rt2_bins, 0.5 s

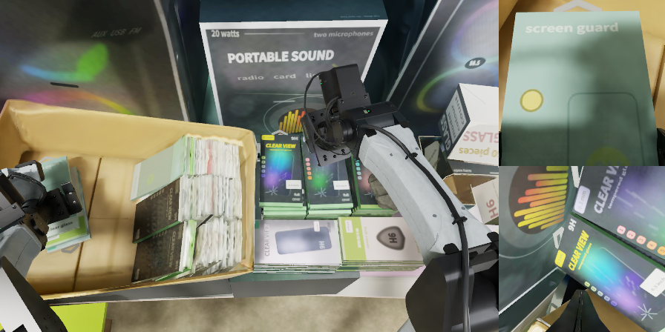R 437 -127 901, 45 17 -88, -84 -26 -48, 0. L 380 454 794, 65 23 -73, 32 -95 -1, 96. Camera 48 23 1537, 47 -3 -88, -5 -100 0

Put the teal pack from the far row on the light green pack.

0 159 164 110 151 129 95 255 128 128 114 127 128 128 37
